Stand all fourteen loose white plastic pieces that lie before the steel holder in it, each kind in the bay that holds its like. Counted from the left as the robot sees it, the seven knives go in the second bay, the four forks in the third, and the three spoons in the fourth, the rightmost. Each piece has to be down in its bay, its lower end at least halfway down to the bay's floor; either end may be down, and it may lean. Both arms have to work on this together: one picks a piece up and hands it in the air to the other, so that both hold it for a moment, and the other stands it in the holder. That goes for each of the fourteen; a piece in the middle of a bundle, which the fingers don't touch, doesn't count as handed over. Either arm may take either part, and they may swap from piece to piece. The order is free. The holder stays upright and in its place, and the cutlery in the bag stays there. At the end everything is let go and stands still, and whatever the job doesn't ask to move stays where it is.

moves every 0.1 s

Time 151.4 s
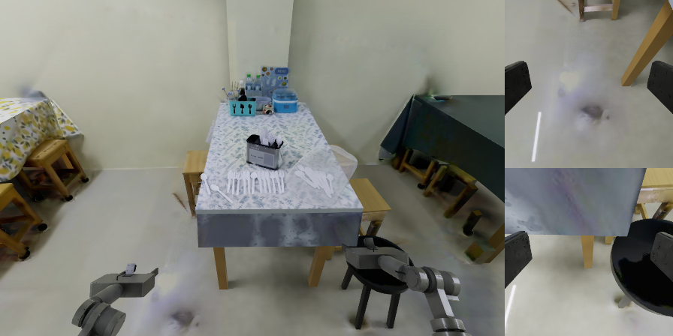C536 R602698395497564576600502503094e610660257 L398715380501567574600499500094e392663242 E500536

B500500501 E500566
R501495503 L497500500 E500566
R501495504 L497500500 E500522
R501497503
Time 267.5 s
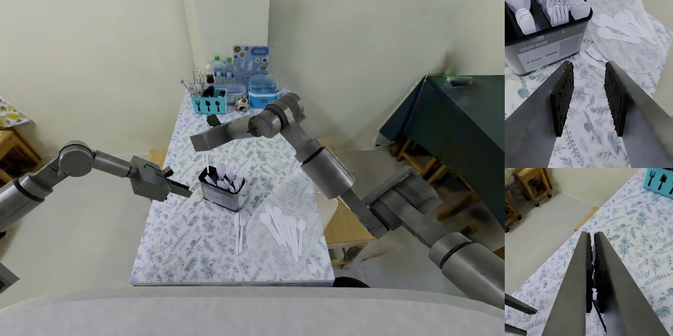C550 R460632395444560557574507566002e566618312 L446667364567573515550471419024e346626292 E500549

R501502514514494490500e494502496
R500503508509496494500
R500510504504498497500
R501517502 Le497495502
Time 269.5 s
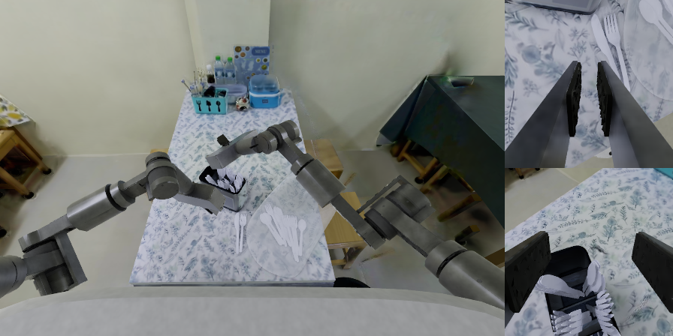C550 R466662404449568553571499570070e564621309 L468689358526596514592480468012e386634304 E500549

R504493505496500498516 L538529491488478516500e595508500
R500496501 L541530488487478515500
Re495502495 L533536491490483512500
Re495503495 L528539494493487509500
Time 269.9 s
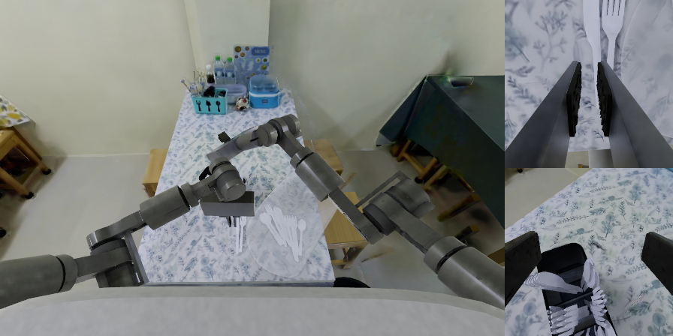C550 R467661405450570551572500570079e562618310 L482706353502600501600498499012e419634305 E500549

L517534496496493504500
L509525499
L499518500
L496512500
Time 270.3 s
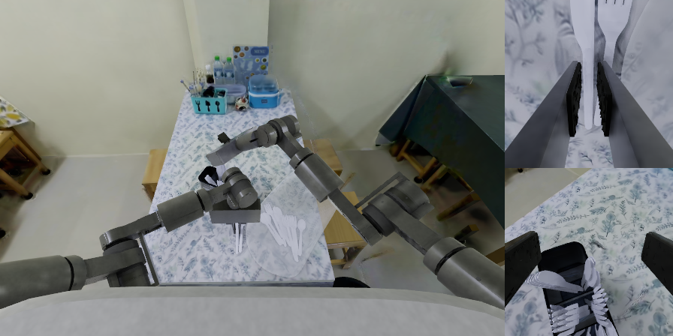C550 R467661405450570551571500570079e562619310 L485715353500600499600500503012e426632304 E500549

L497508500
L498505500
L499502501
hold
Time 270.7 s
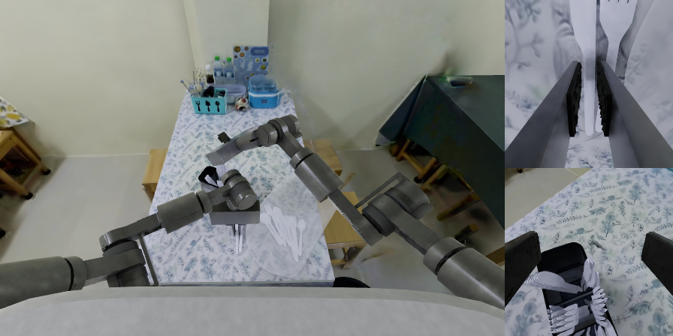C550 R467661405450570551572500570079e562619310 L484717353500600499600500503012e425633303 E500549

hold
hold
L499501500500500501488
L498503500500500501488
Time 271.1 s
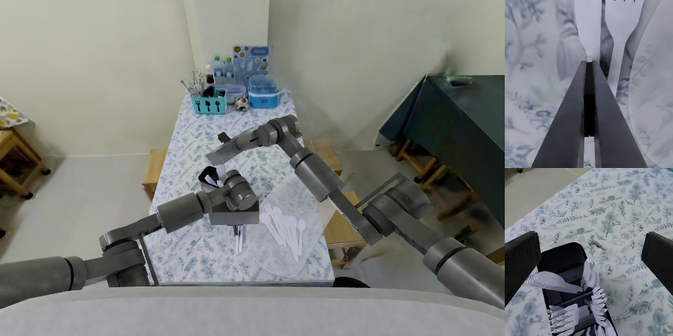C550 R467661405450570551572500570079e562619310 L483718353499600499600501503000e425633303 E500549

L498505501
L500507501
L500505500
L500502500
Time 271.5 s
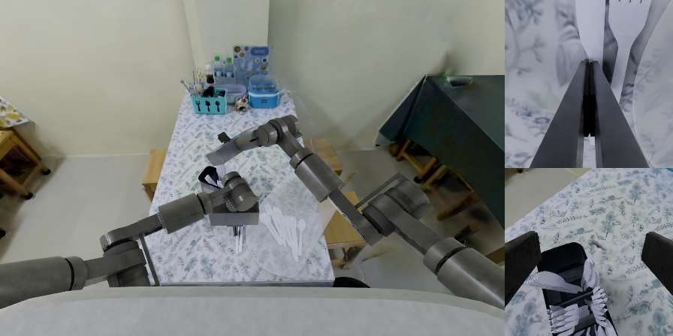C550 R467661405450570551572500570079e562619310 L483720353499600499600501503000e425633303 E500549

L496501498
L492500496
L489500496
L488500496
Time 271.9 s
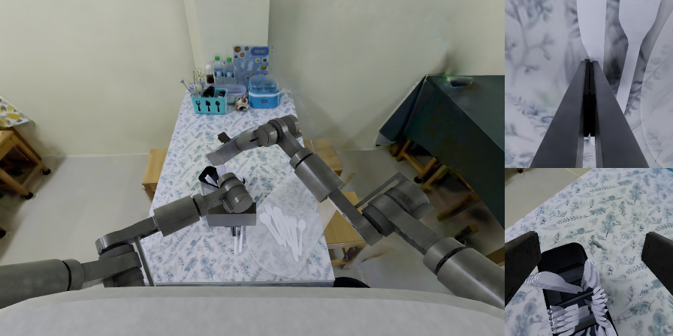C550 R467661405450570551572500570079e562619310 L481720353500600500600500503000e423635302 E500549

L493496497e495506494
L497492499e500503496
L503490496500500500521
L507489493500500500521
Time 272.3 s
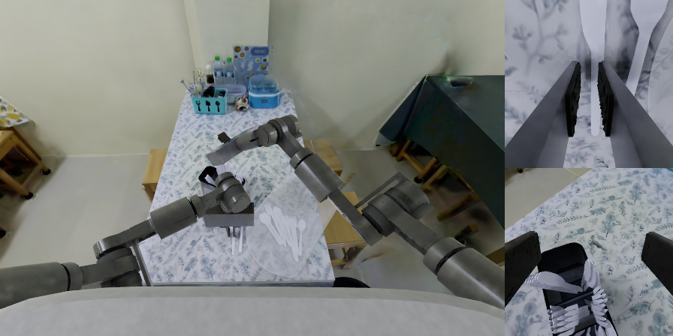C550 R467661405450570551572500570079e562619310 L480717351500600499600501503017e422637300 E500549

L508489492500500500508
L507489493
L502499496
L497508499
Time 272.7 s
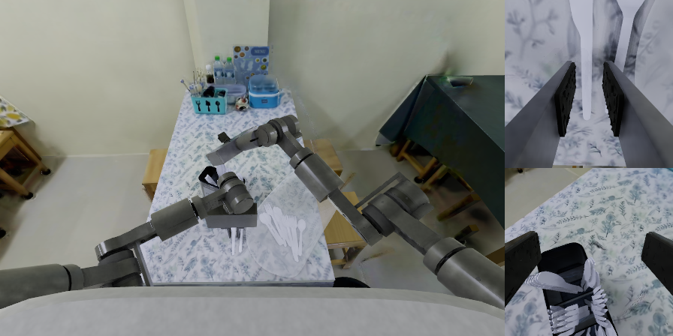C550 R467661405450570551572500570079e562619310 L482715348500600499600500503021e422637300 E500549

L496508500
L497505500
L499502500
hold
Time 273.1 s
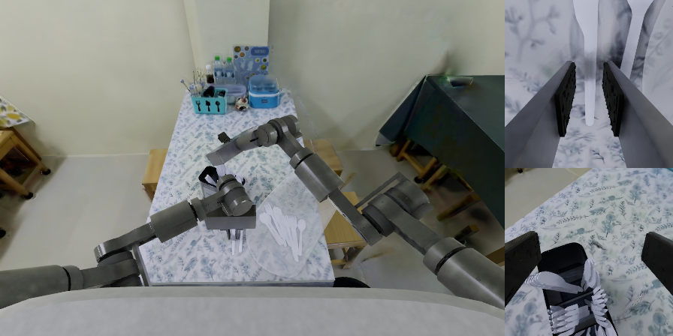C550 R467661405450570551572500570079e562619310 L481717348500600499600500503021e422638299 E500549

hold
hold
L500503500
L500506500500499500500
L500506500
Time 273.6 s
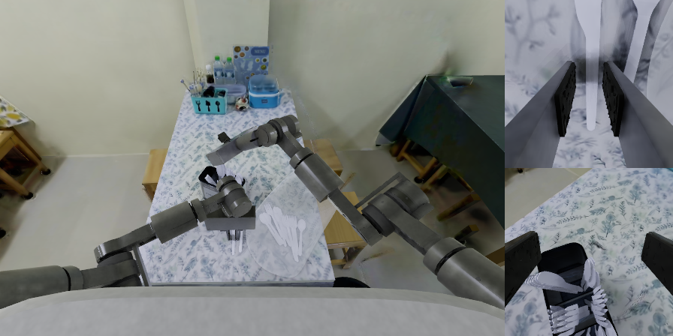C550 R467661405450570551572500570079e562619310 L480719348499600499600501504021e422638299 E500549

L500506500
L500504500
L500502500
hold
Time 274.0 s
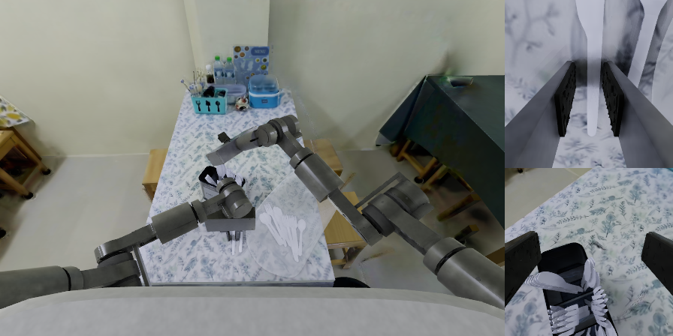C550 R467661405450570551571500570079e562619310 L480721348499600499600501504021e422638299 E500549

hold
L501500500500500500479
L501500499500500500479
L499500499500500500493
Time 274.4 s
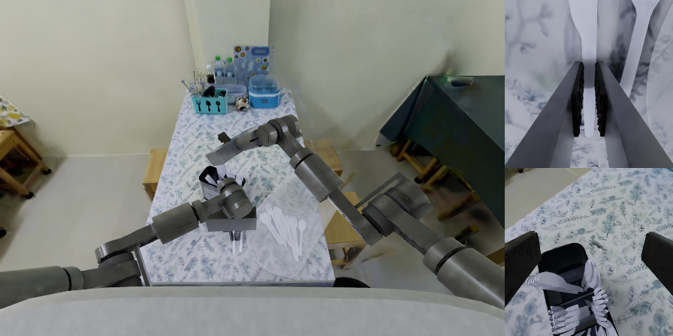C550 R467661405450570551572500570079e562619310 L482721349500600500600500504008e422638299 E500549

L499500500500500500493
L500500500500500500493
hold
R501499497498501502460 L498490494504500500493
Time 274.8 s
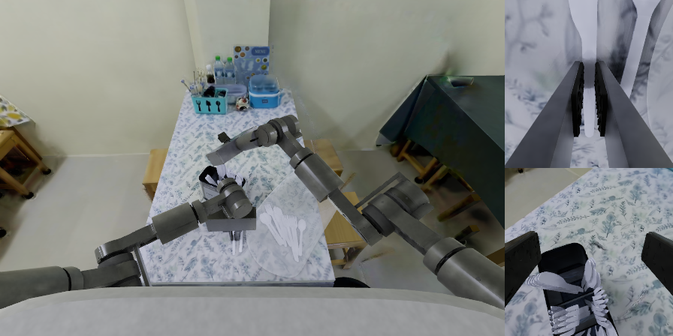C550 R467661405450570551572500570069e562619309 L481720348500600501600500504008e421640297 E500549

R501498494496502504460 L497481489508500500493
R503497487492505508469 L492466483514503499493
R505496481488508511484 L487451479519506497493e471532459
R506496478486509513494 L479453490517514492493e460527464
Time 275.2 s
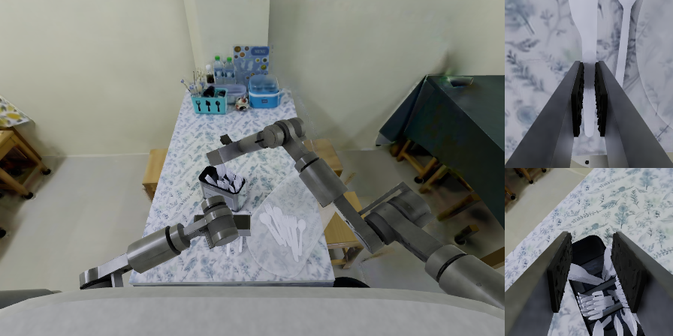C550 R467659398444569546576520562029e564624307 L477703342506597523600496495008e409649287 E500549

R506495476485510514500 L475457503513521488493
R506496476484510514500 L471461514510524487493
R506496475484510515500 L472464519508527487493e436495497
R506496475485510515500 L472467525508527487493e437487499
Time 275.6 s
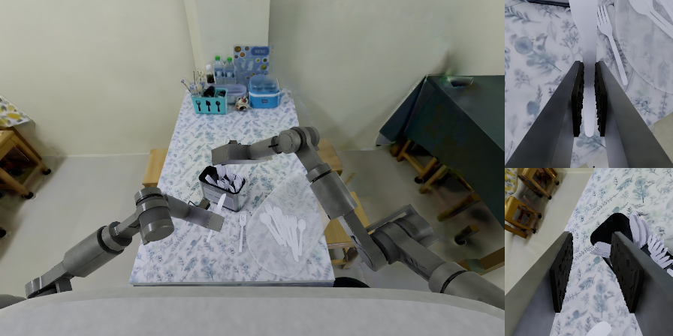C550 R469657387436566539576550541028e567632300 L466687348535589529587480454008e382649285 E500549

R506496475484510514500 L474469527507526486493
R506496477485509513500 L472473531507526486493
R505496480488508512500 L473476535507525486493
R504497486491506509500e509511490 L479483528505518490493
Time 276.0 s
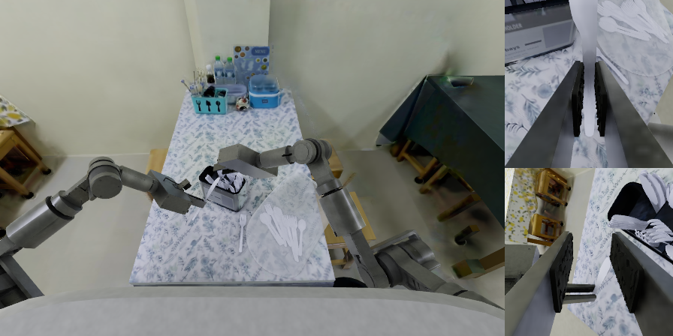C550 R471655378429561535569569521028e568639292 L457678360560577518559472424008e358637289 E500549

R502498491494503505500e511506497 L486488520503511493493
R493506500 L495494509501505497493
R484513507 L499497502
R482515509
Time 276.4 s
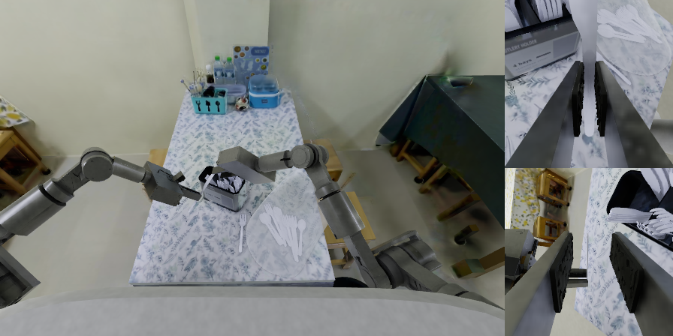C550 R470658378428560534567573514028e569640292 L453675365566574514550470419008e354632293 E500549

R481514508
R490507505500500500472e500496506
R497500501500500500472e505499504
R500499501501500500492
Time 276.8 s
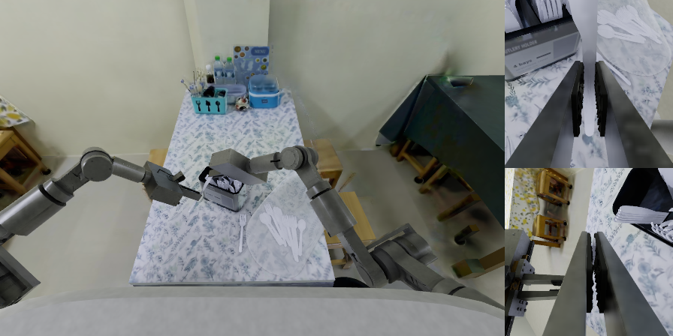C550 R463662379427560533567573515002e567638293 L453675365566573514550470419008e354632293 E500549

hold
hold
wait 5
R500500500500500500507 L500500500500500500517
L500500500500500500517
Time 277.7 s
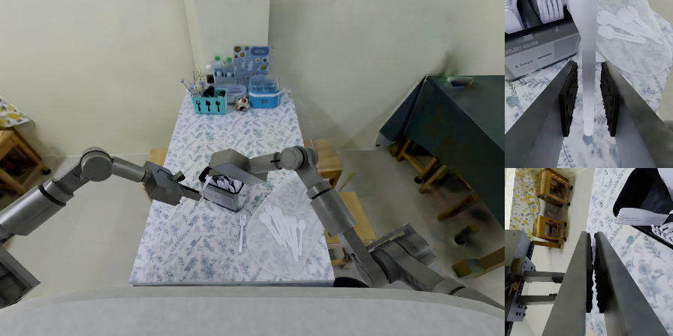C550 R463662379427560534567573516002e567637294 L453675365566573515551471419020e354632293 E500549

R500491504503499497500 L493492498500501500506
R498481507507497495500 L487485497
R495466512515493490500e503479525 L485483497
R493454517521491485500e501470532 L484483497
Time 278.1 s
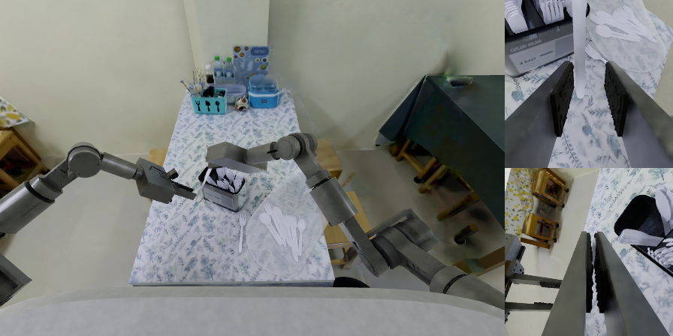C550 R463652384432562539573561531002e568632300 L448669364566573514550470418024e350629292 E500549

R493451517523490484500 L490490499
R492455514523490484500 L497498500
R493466515523490484500
R495475515522490484500
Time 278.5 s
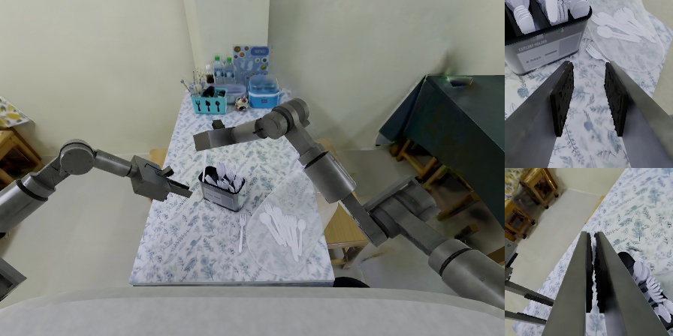C550 R461635391440562551577526559002e566621310 L447667364566573514550471418024e348628292 E500549

R498488517520492486500e494490505
R499498518519492487500e495498499
R500503513514494490500
R501503509509496494500
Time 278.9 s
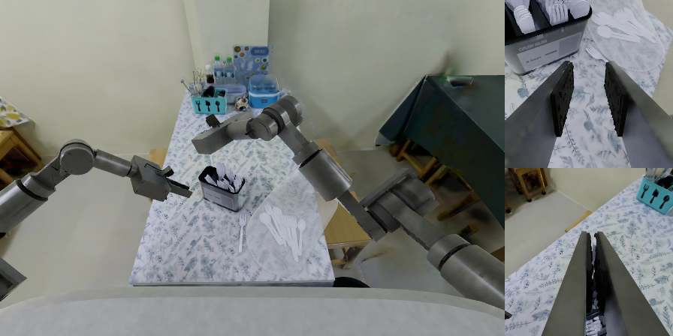C550 R460633397445558560572497570002e565619311 L447667364566573514550471418024e348628292 E500549

R501510504504498497500
R501517501e496511489
R501529502e496517485
R501542501
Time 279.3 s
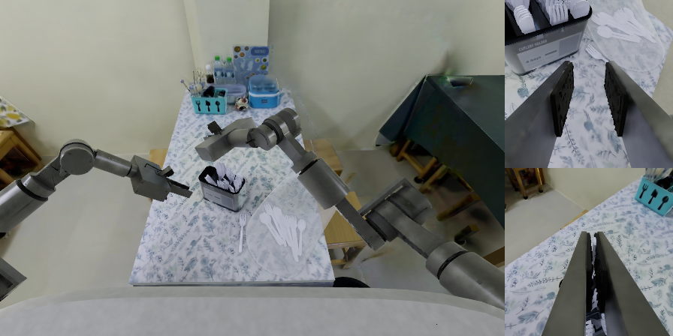C550 R460643399445557561571494570002e565623308 L447667364566573514550471418024e348628292 E500549

R503551501
R503558502
R502556502
R503552501 Le495496500
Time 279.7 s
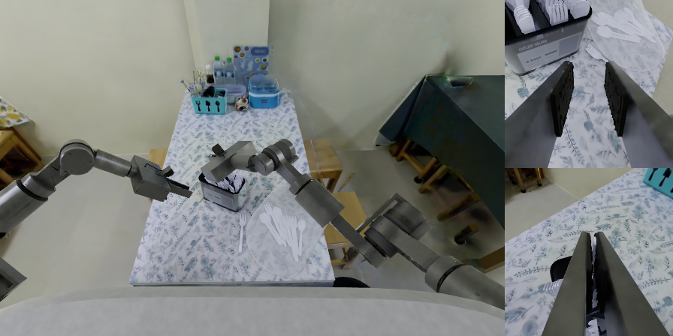C550 R461666400445557561571493570002e565630302 L446667364566573514550471418024e348628292 E500549

R502536501 Le495495500
R501521500
R500509500500500500514 L507505498498496502495
R500502500500500500507 L514511496496492505495
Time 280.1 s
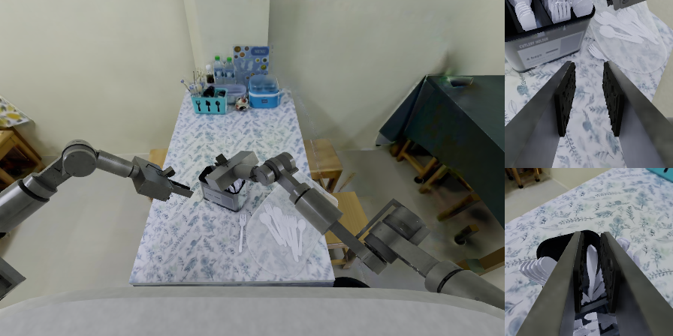C550 R463676400445558561571494570010e566632300 L448668364564575516555470422020e351628293 E500549

R500489499 L527521493493487511500
R501479500 L536530490490482515500
R520472506494500497540 L541530488489481515500
R538469510488500495540 L541531488488480516500
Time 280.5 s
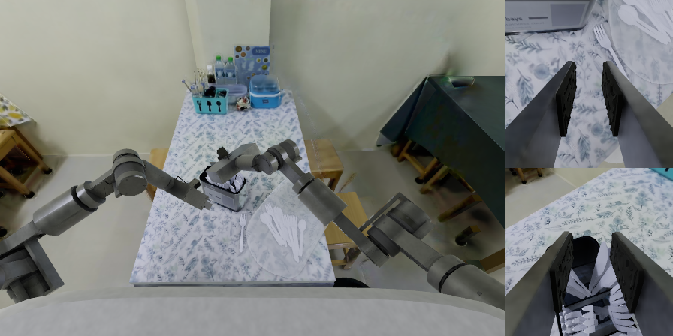C550 R465669399446562557570495571028e567630303 L460680359544588517577472443020e368635299 E500549

R534477511490501496540 L542531489488480517500
R524487508493501497531e502488510 L542530489489480516500e589508506
R514495504496500498516e498496502 L542530488489481516500e592504500
R502499500 L543531486488481515500
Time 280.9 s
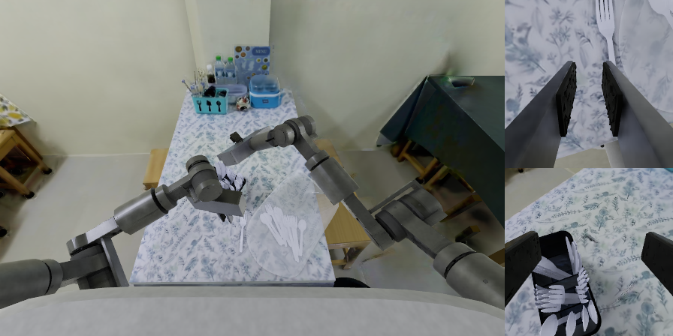C550 R477660404449569551571500570079e571624309 L479697353512599507597490480019e408637303 E500549

L537535490491484512500
L529542494493489509500
L518534497497495504500
L508525500
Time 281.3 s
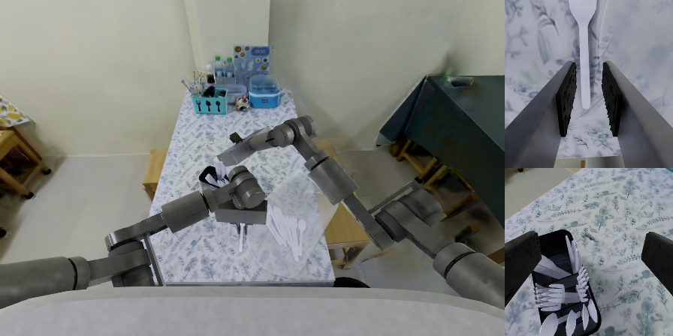C550 R477660404449570551571500570079e570624309 L490710350500600499600500493019e429632303 E500549

L500519502
L495513502
L495508502
Re495502496 L497505502
